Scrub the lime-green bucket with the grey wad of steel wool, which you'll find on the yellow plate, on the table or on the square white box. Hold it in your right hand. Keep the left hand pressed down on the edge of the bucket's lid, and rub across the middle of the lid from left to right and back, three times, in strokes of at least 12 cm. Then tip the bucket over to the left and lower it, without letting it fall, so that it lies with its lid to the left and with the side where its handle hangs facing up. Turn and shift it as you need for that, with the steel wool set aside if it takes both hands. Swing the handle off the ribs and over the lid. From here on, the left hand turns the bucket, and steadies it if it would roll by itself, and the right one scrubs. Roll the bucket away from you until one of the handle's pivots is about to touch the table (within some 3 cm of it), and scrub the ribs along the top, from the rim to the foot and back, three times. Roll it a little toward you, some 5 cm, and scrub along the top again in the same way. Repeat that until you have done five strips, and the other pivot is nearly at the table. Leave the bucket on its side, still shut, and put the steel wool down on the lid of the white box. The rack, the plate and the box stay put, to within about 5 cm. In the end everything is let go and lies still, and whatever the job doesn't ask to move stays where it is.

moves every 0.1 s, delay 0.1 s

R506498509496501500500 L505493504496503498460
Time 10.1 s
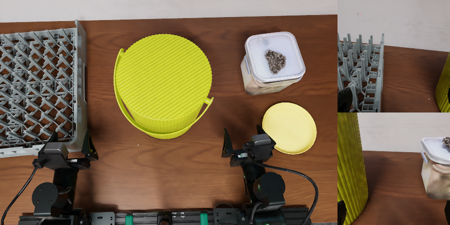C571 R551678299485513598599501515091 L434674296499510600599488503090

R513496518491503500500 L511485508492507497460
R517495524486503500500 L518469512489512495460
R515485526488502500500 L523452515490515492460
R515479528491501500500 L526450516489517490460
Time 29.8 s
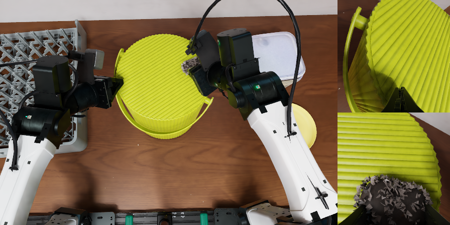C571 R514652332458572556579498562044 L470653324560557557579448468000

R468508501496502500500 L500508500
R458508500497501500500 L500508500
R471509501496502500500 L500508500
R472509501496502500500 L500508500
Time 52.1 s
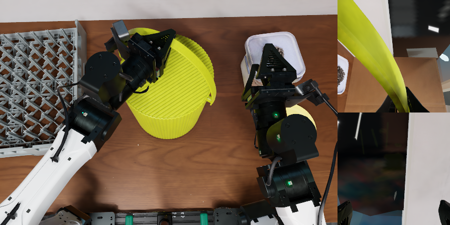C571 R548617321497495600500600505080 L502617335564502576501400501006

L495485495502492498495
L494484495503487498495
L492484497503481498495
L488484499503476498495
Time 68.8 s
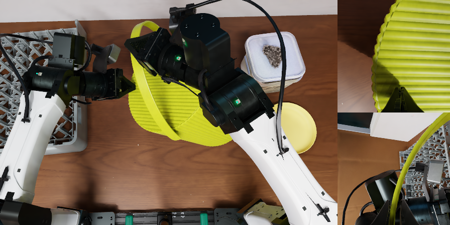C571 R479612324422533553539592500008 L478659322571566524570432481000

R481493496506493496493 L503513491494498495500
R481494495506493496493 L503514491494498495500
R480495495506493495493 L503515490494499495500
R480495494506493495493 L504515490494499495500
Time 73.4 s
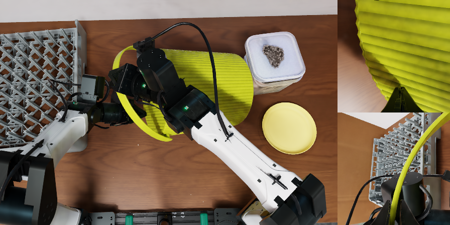C571 R463644323422543545553584513008 L480696314577562515563423492000

R508557513490504484493 L465466512514499500500
R510559515490505483493 L464464512514499500500
R513561515491506482493 L463463513514499501500
R516559514492506483493 L460458517516498502500
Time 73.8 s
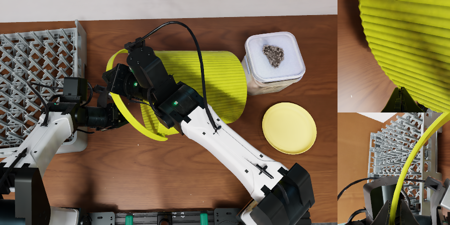C571 R458649324422547542556582511008 L471691309578561513562421496000

R519557514492506483493 L458454518518496502500
R522554514493507483493 L458456518518496503500
R522551513493507483493 L459455517517493504500
R523549512493507484493 L458454517517491505500
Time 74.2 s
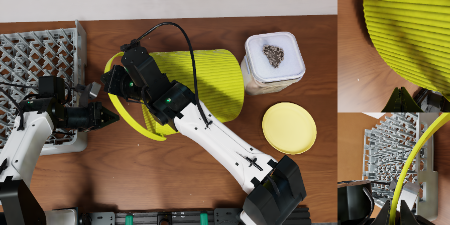C571 R457654325423550540558581510008 L461682308578560519561421497000

R524548512494508484493 L457452516516488506500
R524547512494508485493 L466461516515491506500
R525546511494508485493 L466463515513490507500
R525546511494508485493 L462461513511488507500
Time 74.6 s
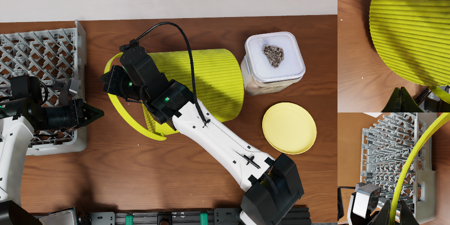C571 R457654325423551540559580510008 L453672309575560529563422498000

R525545511494508485493 L456455513511485508500
R525545511494508485493 L463462514511488508500
R525545511494508485493 L463464512510487509500
R522541510494508486493 L461465509508486508500
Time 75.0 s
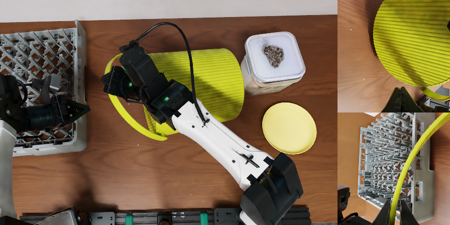C571 R457658325425554539562578510008 L446663309571559538564423502000

R520531509495508490493 L458463508508484509500
R517519508497507494493 L461464508508486509500
R512511504498505496493 L470473507507489509500
R507508500498503498493 L472476507506490509500
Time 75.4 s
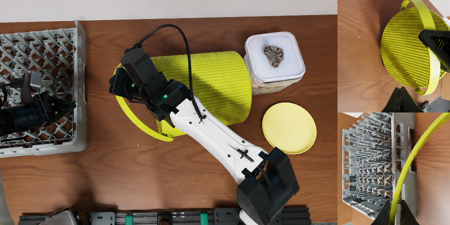C571 R461664328432561542569573505008 L438656309565560546564424508000

R503505498 L473478506506490508500
R501502497 L471476507506490508500
R501502497 L473478505506491508500
R500502497 L474479505506492508500
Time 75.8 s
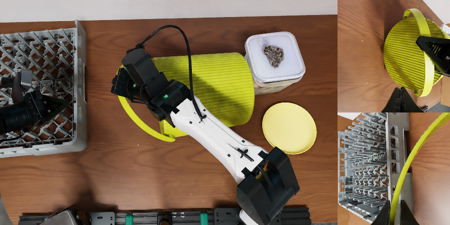C571 R462665328433562542569572504008 L435653309563560549564424511000

R500502497 L475480505506492508500
R500502498 L476480505506492509500
R500502498 L476480505505492509500
R500502498 L477482504505492508500
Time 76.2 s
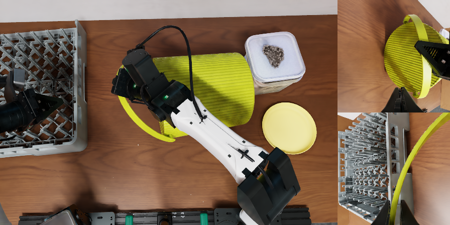C571 R462665328433561542569572504008 L433651309561561551565425512000

R500502498 L478484505505493508500
R500502498 L480487504505494508500
R500502499 L481487504505494508500
R499502499 L481487504505494508500
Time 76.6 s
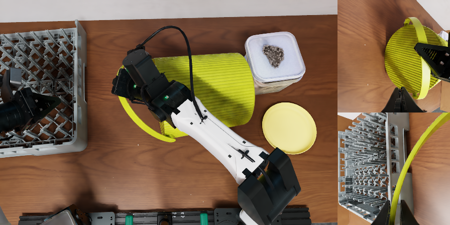C571 R462665328433561542569572504008 L433650309560561552565425513000

L481487504505494508500
L486489503504496507500
L492493502503498504500
L495497502502499502500
